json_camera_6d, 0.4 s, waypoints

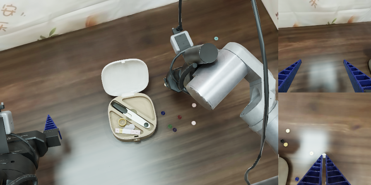R 111 -44 915, -18 -10 98, 93 -36 13, 9. L -260 67 793, -13 -56 82, 99 -17 4, 103. Camera 881, 0 -35 -94
{"right": {"position": [0.111, -0.044, 0.915], "rotation": [-0.336, -0.929, -0.154, 0.925, -0.356, 0.132], "gripper": 0.009}, "left": {"position": [-0.260, 0.067, 0.793], "rotation": [-0.112, -0.811, -0.574, 0.985, -0.165, 0.042], "gripper": 0.103}}

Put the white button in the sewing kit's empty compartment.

{"right": {"position": [0.054, -0.005, 0.877], "rotation": [-0.459, -0.871, -0.175, 0.853, -0.487, 0.188], "gripper": 0.003}, "left": {"position": [-0.260, 0.067, 0.793], "rotation": [-0.112, -0.811, -0.574, 0.985, -0.165, 0.042], "gripper": 0.103}}
